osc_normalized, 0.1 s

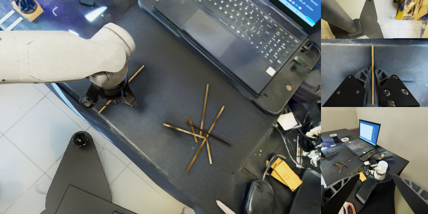R 250 -417 250, 76 26 -60, 35 -94 3, 82. L 369 173 12, 0 -1 -100, 37 93 0, 4. Camera 138 50 862, 27 1 -96, 32 -94 8

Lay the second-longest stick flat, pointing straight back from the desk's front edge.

[0.000, 0.000, 0.000, 0.000, 0.000, 0.000, -1.00, -0.001, -0.001, 0.033, 0.000, 0.000, 0.000, 0.65]
